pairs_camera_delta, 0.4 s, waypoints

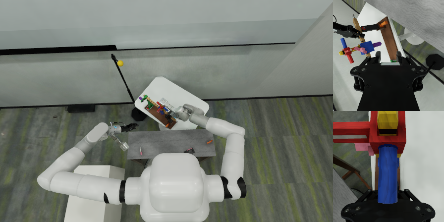R 9 25 1281, -36 2 93, 65 -71 26, 16. L -220 110 1170, 62 -6 78, -65 53 55, 33. Camera 1368, -2 -38 -93

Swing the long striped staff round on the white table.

R: position x=-14 y=-3 z=+1 rotation rx=-0.2 ry=+1.8 rz=+4.2 grip=-16 | L: grip=+1
